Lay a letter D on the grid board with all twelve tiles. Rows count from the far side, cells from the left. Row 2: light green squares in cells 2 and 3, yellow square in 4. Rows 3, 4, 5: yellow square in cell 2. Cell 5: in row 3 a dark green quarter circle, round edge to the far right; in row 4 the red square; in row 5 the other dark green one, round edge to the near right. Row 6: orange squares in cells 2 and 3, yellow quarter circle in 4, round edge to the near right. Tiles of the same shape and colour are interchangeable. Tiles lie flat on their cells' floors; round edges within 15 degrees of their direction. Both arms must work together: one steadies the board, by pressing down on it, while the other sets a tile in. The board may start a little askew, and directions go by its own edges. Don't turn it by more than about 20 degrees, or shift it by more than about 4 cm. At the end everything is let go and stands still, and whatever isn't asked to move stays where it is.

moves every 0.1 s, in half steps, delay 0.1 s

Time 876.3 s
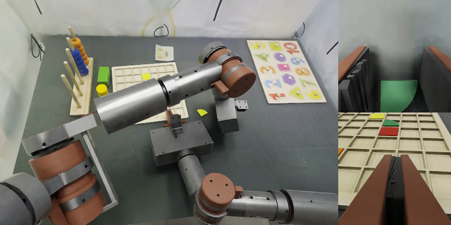C562 R507636318478537590597499523000e600595253 L555640316543590500501500400031e460576271

L499504502
L500500500
L500500500
hold
L498500499
L498498499
hold
L498500499500500500489
L498500499500500500489
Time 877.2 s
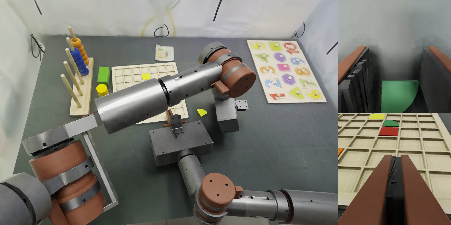C562 R507636318478537590597499523000e600595253 L555640316544590500501500400024e460576271

hold
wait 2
L500482500500500500506
L500464500
L492462504500484500500
L482464509500468500500
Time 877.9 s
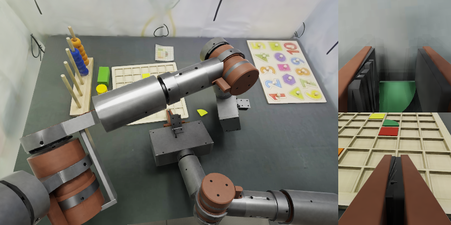C562 R507636318478537590597499523000e600595253 L555634317544590503506500400024e459576272

L477466511500464500500
L478468509500464500500
L478466509502466501500
L478466509500466500500
L480466510501464498500
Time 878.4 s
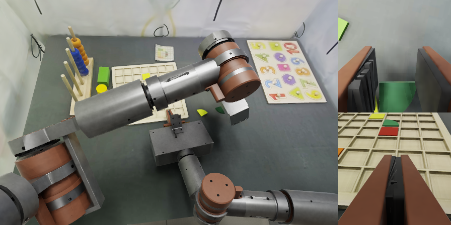C562 R507636318478537590597499523000e600595253 L549625319540590517540499408024e454579271

L480466510501464498500
L490480503500482500500
hold
hold
hold
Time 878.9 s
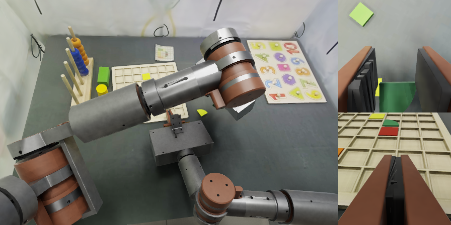C562 R507636318478537590597499523000e600595253 L546621320537590523554499416024e453581271

hold
L495504502500496500500e498502499
L482508511499488502500e494506498
L466516520497476503500e491508497
L452522530495464502500e487512495
L437526535497456503500e484516492
L426528538497450503500e480520491
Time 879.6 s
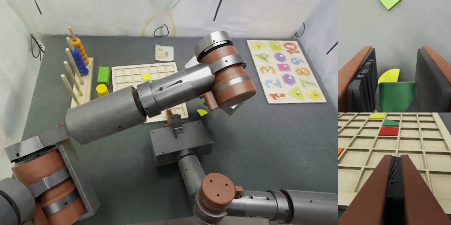C562 R507636318478537590597499523000e600595253 L536625326527591530574499433024e451583270

L419528538497444501500e478520490
L415528536499442502500e476520490
L412528533501442503500e476518490
L411524531504444501500e477518488
L415520526504448499500e477518488
